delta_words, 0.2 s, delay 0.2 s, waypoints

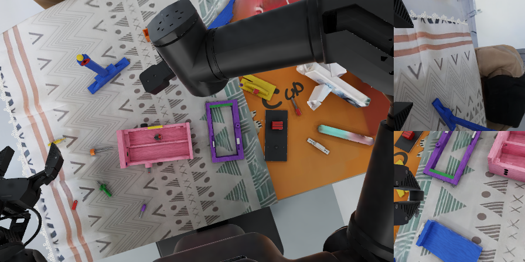R 53 712 146, 32 94 -9, -45 24 86, 18. L -421 685 -32, -7 60 80, 100 2 8, 108. Camera 808, 1 100 -1, 100 -1 0

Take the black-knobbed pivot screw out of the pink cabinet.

R right 49 down 19 away 52 ccw 26 close 18
